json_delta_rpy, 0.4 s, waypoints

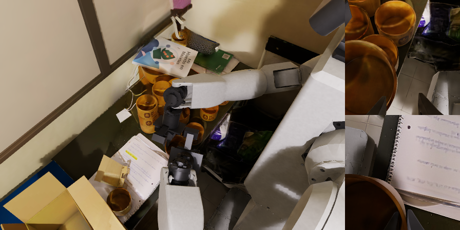R 434 56 145, -10 38 -92, 97 24 0, 8. L 340 49 173, 25 -65 -72, -93 -36 1, 27. Camera 134 404 974, 36 -46 -82, -79 -62 0

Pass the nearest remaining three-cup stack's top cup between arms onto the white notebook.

{"right": {"grip": 0.00}, "left": {"position": {"x": 20.5, "y": -24.6, "z": -22.0}, "rotation": {"roll": 2.8, "pitch": 0.5, "yaw": -2.5}, "grip": 0.31}}
